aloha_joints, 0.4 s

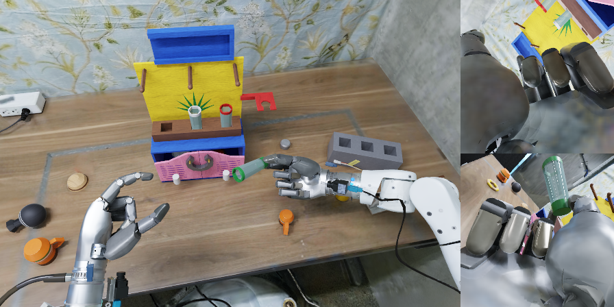R joints -65 -35 11 -109 74 -61 22, 458 -122 229, 6 90 44, -26 -41 87, 24, tips -52 -143 235, -51 -178 235, -22 -139 139, -2 -145 133, 13 -153 127. L joints 100 31 0 -136 0 -17 14, 376 106 316, 33 -94 -3, 94 33 1, 56, tips -58 138 219, -59 207 220, -21 150 135, -3 156 125, 14 163 110. Camera 108 26 793, 57 -12 -82, -20 -98 0
[1.753, 0.535, 0.008, -2.368, 0.001, -0.293, 0.243, 0.59, -0.058, 0.138, 0.219, -0.059, 0.207, 0.220, -0.021, 0.150, 0.135, -0.003, 0.156, 0.125, 0.014, 0.163, 0.110, -1.135, -0.604, 0.200, -1.909, 1.285, -1.060, 0.389, 0.25, -0.052, -0.143, 0.235, -0.051, -0.178, 0.235, -0.022, -0.139, 0.139, -0.002, -0.145, 0.133, 0.013, -0.153, 0.127]

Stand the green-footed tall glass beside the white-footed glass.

[1.659, 0.510, 0.106, -2.231, 0.008, -0.398, 0.244, 0.62, -0.058, 0.138, 0.219, -0.059, 0.207, 0.220, -0.021, 0.150, 0.135, -0.003, 0.156, 0.126, 0.014, 0.163, 0.110, -1.198, -0.445, 0.153, -1.916, 1.556, -1.078, 0.189, 0.00, -0.052, -0.143, 0.235, -0.051, -0.178, 0.235, -0.022, -0.139, 0.139, -0.002, -0.145, 0.134, 0.013, -0.153, 0.127]
